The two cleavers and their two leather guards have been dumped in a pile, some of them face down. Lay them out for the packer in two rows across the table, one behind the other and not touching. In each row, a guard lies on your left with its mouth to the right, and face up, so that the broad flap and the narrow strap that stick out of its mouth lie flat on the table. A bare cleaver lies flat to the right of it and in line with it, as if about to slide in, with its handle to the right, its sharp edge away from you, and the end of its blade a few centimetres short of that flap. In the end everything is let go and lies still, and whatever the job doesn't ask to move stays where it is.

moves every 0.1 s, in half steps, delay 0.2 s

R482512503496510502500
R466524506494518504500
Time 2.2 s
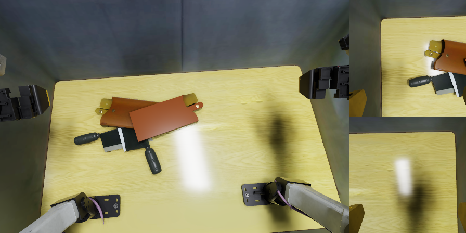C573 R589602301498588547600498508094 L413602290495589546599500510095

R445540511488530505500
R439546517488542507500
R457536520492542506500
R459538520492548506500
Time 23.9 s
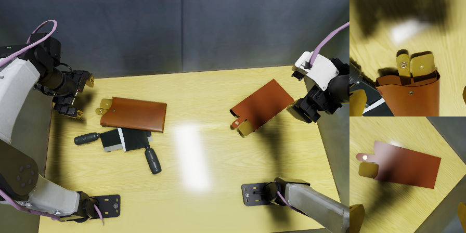C573 R585612300491592538567478570093 L426653311515599499520498598094

R520456505512532507500 L516538503490482492500
R520460507512530507500 L514544495486484491500
R516466507510524504500 L512544491486488493500
R514470507508522504500 L513538487488492493500
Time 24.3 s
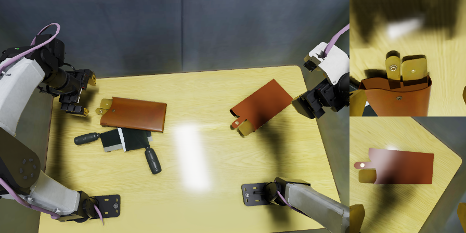C573 R587607300493591542577478560093 L427657314518598501512496599094

R514474507508518502500 L511534484488494495500
R514476507508518502500 L511532486488496495500
R514476507508516502500 L509534484488496495500
R514474507508516502500 L511534482488496495500
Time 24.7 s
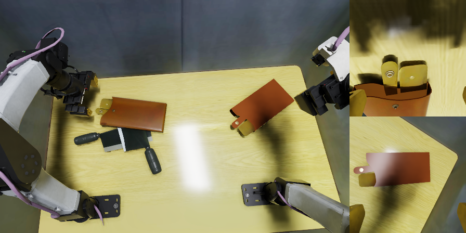C573 R588605300495590543582479553093 L427660314519598501509497600094

R512478509508512502500 L511528480488496495500
R510482506508510500500 L509520482488498495500
R508486506506506500500 L509516484488498495500
R508486506506506500500 L509516482488498495500
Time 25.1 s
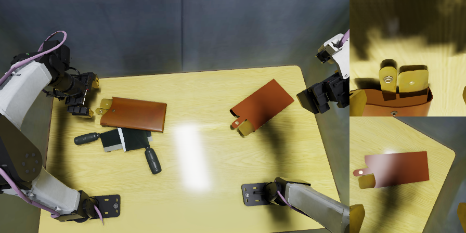C573 R588604300496590544585480549093 L427662314519598501509497600094

R506486506506504500500 L509516482488498497500
R506484506506504500500 L509514482488498497500
R506484506508504500500 L509514482488498497500
R506484508508504500500 L509514482488498497500
R506484508508504500500 L509514482488498497500
R506484508508504500500 L509514482488498497500
R506484508508504500500 L509512482490498498500
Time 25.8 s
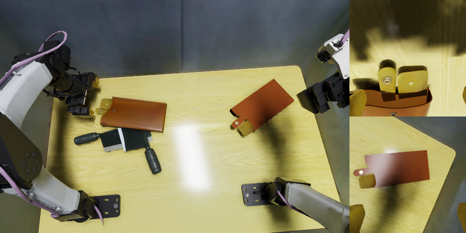C573 R588604300496590544585480549093 L427663314519598501508497600094

R506484506508504500500 L507506482492500498500
R506484508508504498500 L505502484494500498500
R506484506508502498500 L503500486494500498500
R506486506508502498500 L503500488
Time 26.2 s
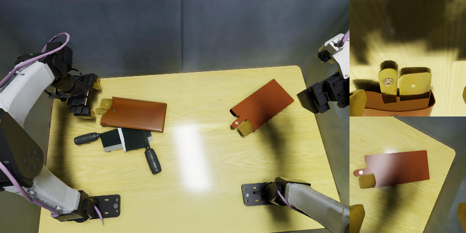C573 R589604300496590544585480548093 L428664313520598499508499600094

R504486506508502498500 L503500488
R504486508508502498500 L503500488
R504486508508502498500 L502500490
R504486508508502500500 L502500490
R504486506508502500500 L502500490
R504484506508502500500 L502500490
R504486508508502500500 L502500490
R504486508508502500500 L502500492
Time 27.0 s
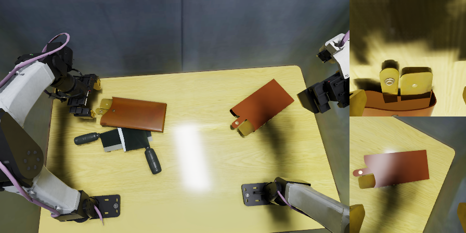C573 R589604300497590544585480548093 L428664313520598498508500600094

R502486508508502500500 L500500494
R502484508508502500500
R502486508508502500500
R502486508508500498500
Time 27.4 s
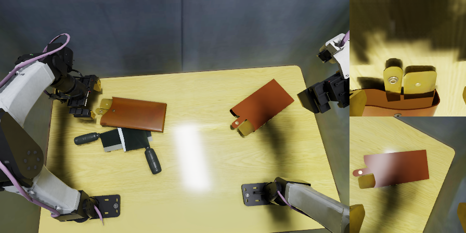C573 R589604300497590544586480548093 L428664312520598497508502600094

R502486508508500498500
R502486508508500498500 L504512498
R502486506508500498500 L508522494
R502486506508500498500 L512538493502498500500
R502486506508500500500 L514542497
R502486508508500498500 L514534507508498500500
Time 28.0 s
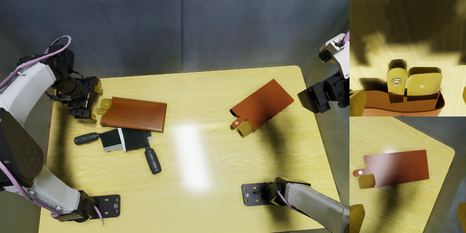C573 R589604300497590544586480548093 L429667310521598494508504600094

R502486508508500498500 L509526514510498500500
R502486508508500498500 L505522518512498501500
R502486508508500500500 L503522514510500500500
R502486508508500498500 L503524512508500500500
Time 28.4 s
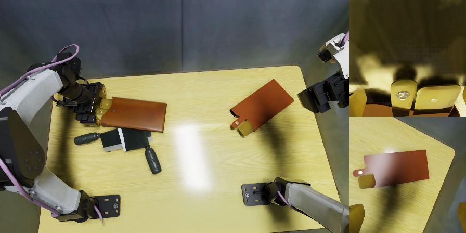C573 R589604300497590544586480548093 L431672308521598495507504600094

R502488506506500500500 L503520512506500502500
R502490504 L504524510506500502500
R502490504 L504530510
R502492504 L504534508
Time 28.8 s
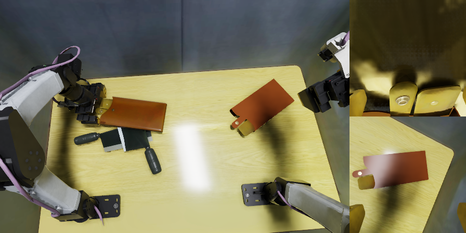C573 R589603301497589545586479547093 L431672308521598496507503600094

R502492504 L504532508
R502492504 L504532508
R502492504 L504532508
R500494504 L504532508
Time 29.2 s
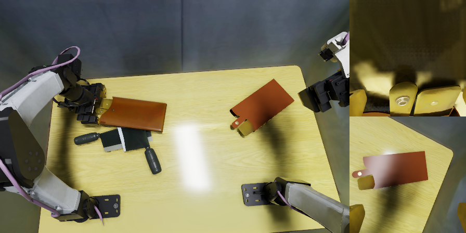C573 R589603301497589545586479547093 L431672308521598496507502600094

R500496502 L504532508
R500498502 L504532508
R500496502 L504532508
R500496502 L504532508
R500498502 L504532508
R500496502 L504532508
R500496502 L504532508
R500496502 L504532508
R500496504 L504532508
R500496502 L504532508
R500496502 L504534508506500500500
L504536508508500500500
L504536508508500500493
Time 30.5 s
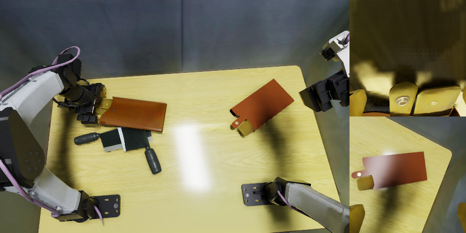C573 R589602301497589546586479547093 L431673308521598497507502600094

L504534508506500500493
L504534506
L504532502
L504532502
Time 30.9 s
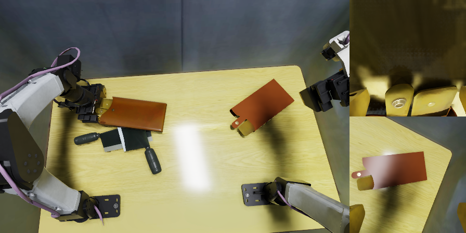C573 R589602301497589546586479547093 L431673309521598500507499600088

L504532502
L504532502500500502460
L504530502500500502460
L504530496498502502460
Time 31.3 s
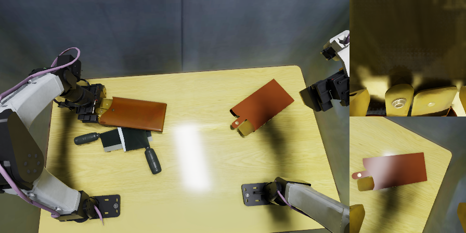C573 R589602301497589546586479547093 L431673310522598501506497600069

L500532500498502504460
L500532502500500504460
L498526506502500504476
L496528510504500504476
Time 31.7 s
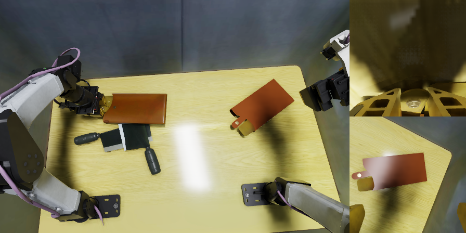C573 R589602301497589546586479547093 L432673309523597499507500600024

L498526506502500504477
L498526506
L498526506
L498526506
L498526506
L498526506
L498526506
L498526506
L498526506
L498526506
L498518506502500504529
L498510502502500504529
L498502502502500504540
L497498524512500505521
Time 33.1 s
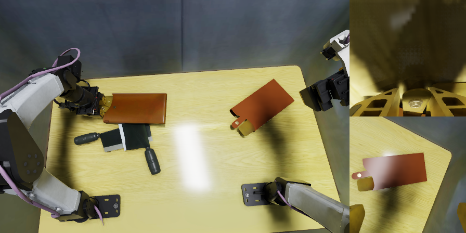C573 R589602301497589546586479547093 L432672306522597494507505600050

L497492532516500503521
L498488540520500503511
L496480548520498499516
L492470550518498497512
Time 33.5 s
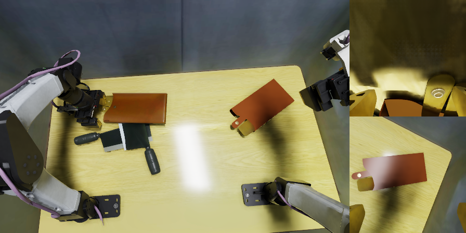C573 R589602301497589546586479547093 L432672303522597491507508599078

L487460557515494489510
L483460553509492484505
L480470539501490480500
L483476525497490480500
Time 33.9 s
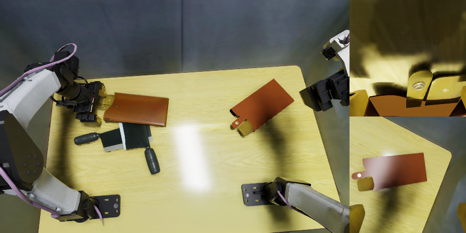C573 R589602301497589546586479547093 L431667312526597499505500600093

L492484510497496486500
L498486504498500492500
L500490500
L498492502
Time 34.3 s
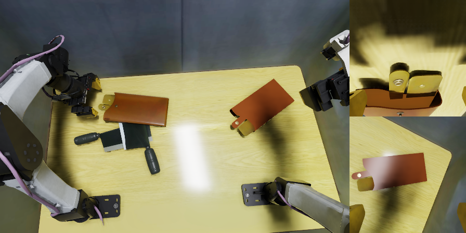C573 R589602301497589546586479547093 L429665314533594498500502600093

L498492506
L496492506
L496494506
L496494508
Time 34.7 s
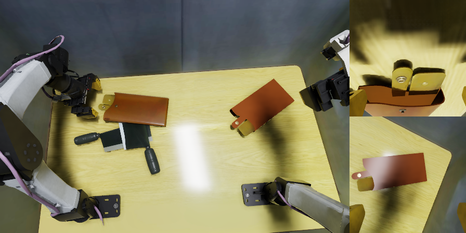C573 R589602301497589546586479547093 L429665314533594497500503600093

L496494508
L496494508
L496494508
L496494508
L496494506
L496496504
L496498502
hold
L496498502
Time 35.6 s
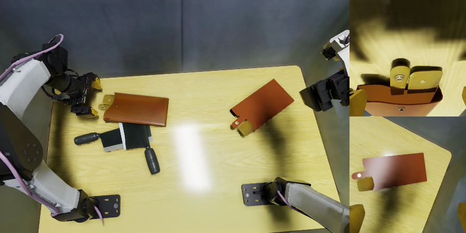C573 R589602301497589546586479547093 L429665314534594498501502600093

hold
hold
hold
hold
hold
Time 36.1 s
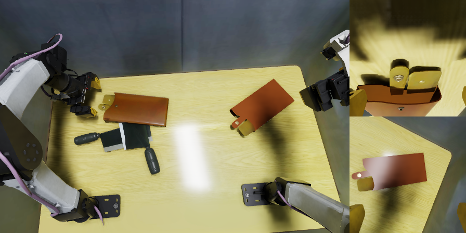C573 R589602301497589546586479547093 L429664315534594498501502600093

L506508500
L512516501498502500500
L518526503498504500500
L522534503498506500500
L520528505
L520528503
L518528501
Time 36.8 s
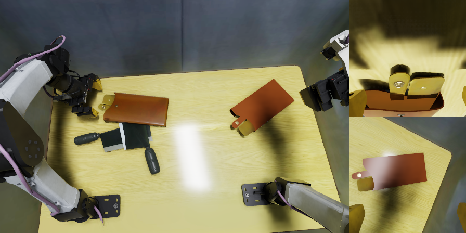C573 R589602301497589546586479547093 L430668315534594496502504600093

L516528499
L516526501
L516526501
L514526501
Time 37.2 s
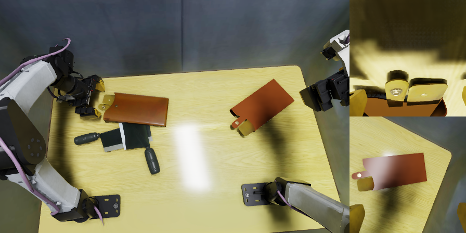C573 R589602301497589546586479547093 L431670315534594496503503600093

L514528499
L512528499
L512522499
L512518499
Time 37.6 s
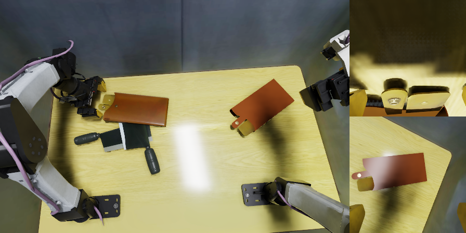C573 R589602301497589546586479547093 L431673315534594496503503600093

L512518497
L510518494
L510518494
L510518494
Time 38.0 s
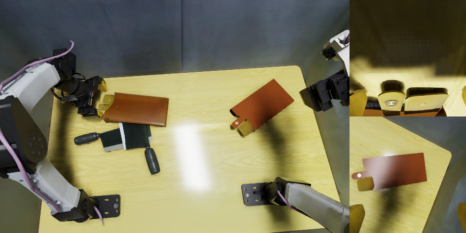C573 R589602301497589546586479547093 L431673316534594497503502600093

L510518494
L510518494
L510518494
L510518494
L510518492
L508516492
L508516492
L508518490
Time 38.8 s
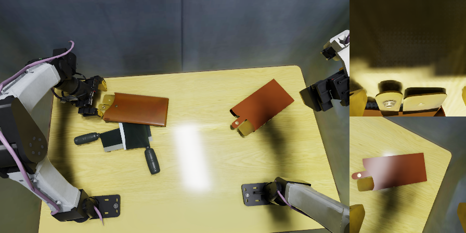C573 R589602301497589546586479547093 L432673316535594498503501600093

L510510490
L512502491
L512500491
L514498491
L512502491
L506506490
L502510490496500502492
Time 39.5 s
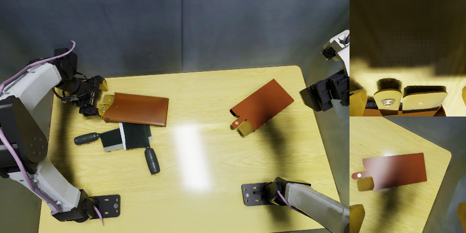C573 R589602301497589546586479547093 L433673316535594497504501600093

L500514490496498502492
L500512490496498502460
L500512490496500502460
L501510488494500504460
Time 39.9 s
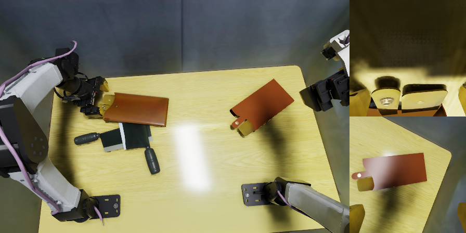C573 R589602301497589546586479547093 L433673316535594498504501600072

L501510488494500504460
L501510488494500504460
L501510488
L501510488
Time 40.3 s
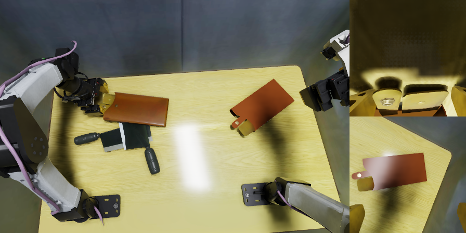C573 R589602301497589546586479547093 L433673316535594498504501600072

L501510488
L503510488
L503510488
L503510488
L503510488
L501510488
L503510488
L501510488
L500508490
L501510488
L503492486496498500490
L501474484
L503438476496500494490
L503404468496500490490
L514376461499502484490
L523352469509506480490
L551364476515512481490
L573388473515518481490
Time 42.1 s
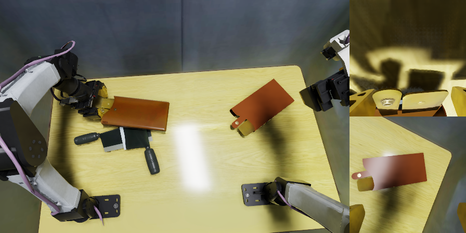C573 R589602301497589546586479547093 L434665310537593490504509600072

L571420477511518482490
L581442476511520484490
L581456476511520486490
L589460474513522487490
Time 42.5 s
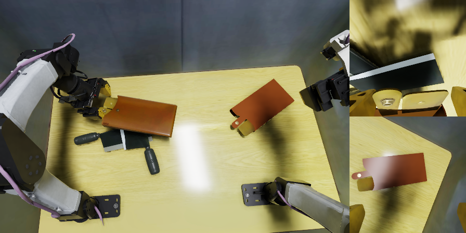C573 R589602301497589546586479547093 L444657306539591488514508599072

L569456489515514487490
L568458495517512487490
L574460497517512487490
L586464494517514487490
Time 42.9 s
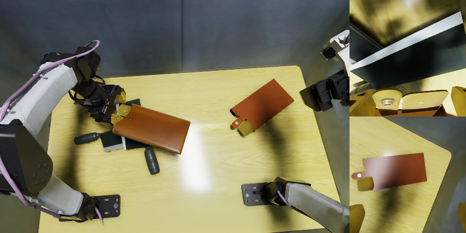C573 R589602301497589546586479547093 L455657300537591481526510596072

L574462497517512487490
L572462497517512487490
L576462498515512487490
L586464492515514487490
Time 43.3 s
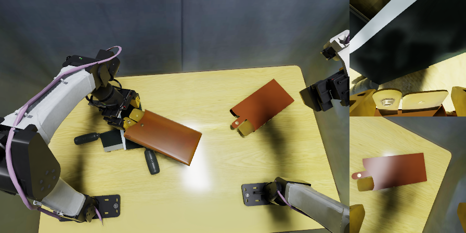C573 R589602301497589546586479547093 L466658296535591477536510593072

L572462495515512485490
L574464499513512485490
L578466500513512485490
L590470496511514484490
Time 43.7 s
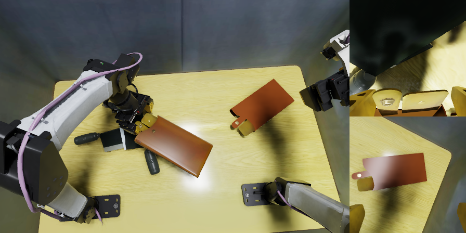C573 R589602301497589546586479547093 L476658292532591475545509589072

L580470502511512484490
L580474504509512486490
L582476504509512486490
L594476500509516486490
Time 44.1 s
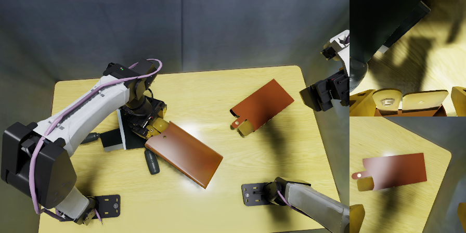C573 R589602301497589546586479547093 L487659288529592473553508584072

L601488491509518486490
L592494492509516486490
L570494503509510488490
L551500514511504488490
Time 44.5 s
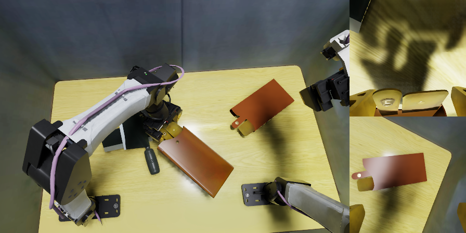C573 R589602301497589546586479547093 L500661284526592470562508578072

L539502522511502486490
L533504522511500486490
L531506517511502488490
L525506515508500490490
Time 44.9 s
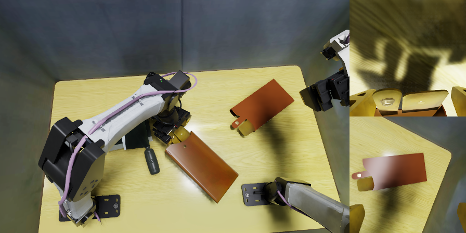C573 R589602301497589546586479547093 L504666284525592470565507576072

L521502515508500490490
L517500515507498488490
L517498517507498488490
L517498515507498488490
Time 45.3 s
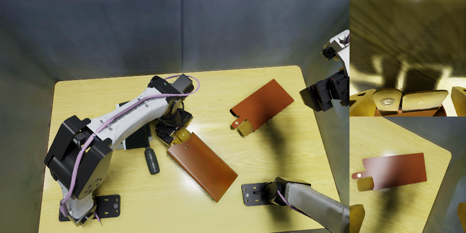C573 R589602301497589546586479547093 L505670283523593471565507576072

L519496517507500488490
L517490515507500488490
L519484515507500488490
L519480513507500488490
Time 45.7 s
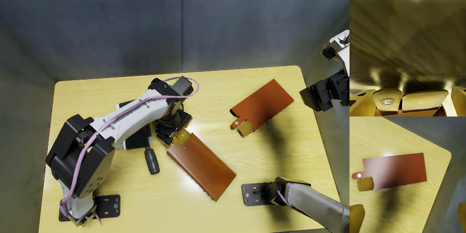C573 R589602301497589546586479547093 L505672284523593472565507576072

L517480513505500488490
L517480513505500488490
L517480513505498488490
L517480513505498488490
L517480513505500488490
L517478513505500488490
L517478513505500488490
L517478513505500488490
L517478513505500488490
L517478513505500488490
L519484515507500488490
L521492515508500490490
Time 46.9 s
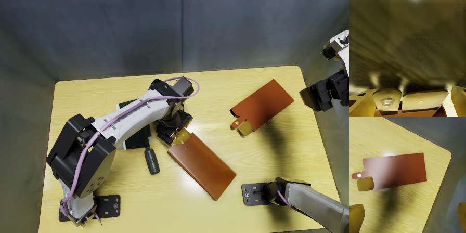C573 R589602301497589546586479547093 L505672284523593473565506576072

L521498515510500490490
L521502515510500492490
L516502509506498494523
L508500506504498496523
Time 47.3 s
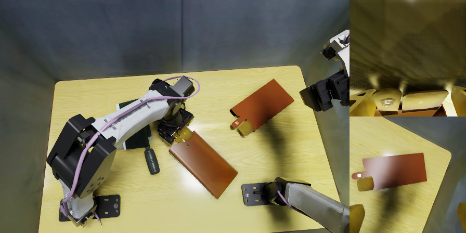C573 R589602301497589546586479547093 L508673286527593476565501576072

L502500504502498498520
hold
L498484502
L496466504
